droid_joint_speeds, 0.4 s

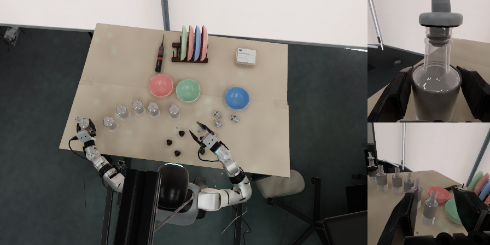R joints -28 -52 0 -39 58 30 12, 287 -45 252, 57 82 3, 81 -57 16, 43. L joints -14 38 49 33 -23 -4 -23, 276 494 106, 89 46 -1, 46 -89 4, 53. Camera -32 -43 1367, 29 4 -96, 15 -99 0

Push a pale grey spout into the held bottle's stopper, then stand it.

[0.00, 0.00, 0.00, 0.00, 0.00, 0.00, 0.00, 0.47, -0.11, 0.02, -0.03, 0.30, 0.05, -0.21, -0.02, 0.49]
